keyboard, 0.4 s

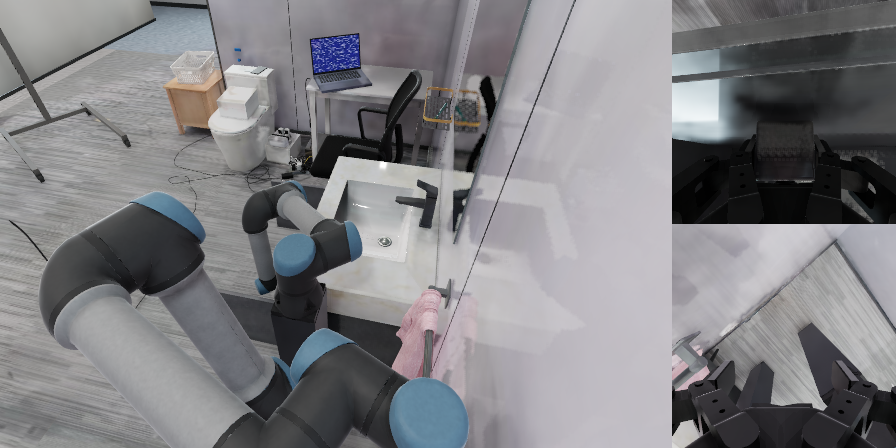R 88 679 135, -1 100 0, -80 -1 -60, 85. L -13 1523 1043, 79 51 -34, 39 0 92, 42. Camera 1557, 0 69 72, 100 0 0

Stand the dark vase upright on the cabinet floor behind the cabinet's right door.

L> f1 w1 x40
